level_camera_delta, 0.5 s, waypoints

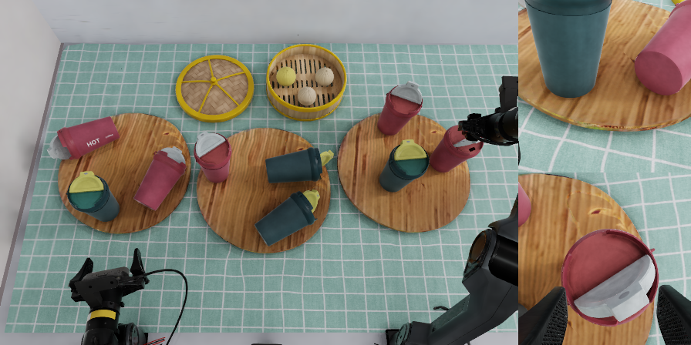R 468 758 421, 6 90 43, 100 -2 -9, 52. L -328 865 164, -14 40 91, 98 -7 18, 100. Camera 969, -1 92 39, 100 1 0

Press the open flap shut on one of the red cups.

R502511516499500500448 L500500500500500500500
